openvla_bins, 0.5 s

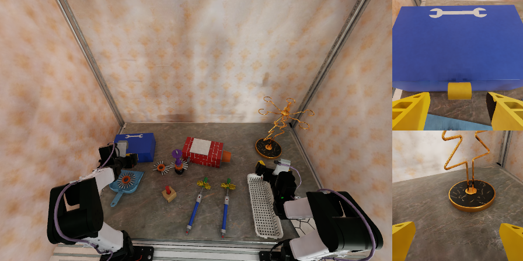R 365 170 819, 16 -52 84, 97 22 -5, 93. L -356 138 874, -3 -13 99, 100 -4 2, 62. Camera 823, -1 -69 -72

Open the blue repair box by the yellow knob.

128 128 128 128 128 128 255 129 128 128 128 128 128 171
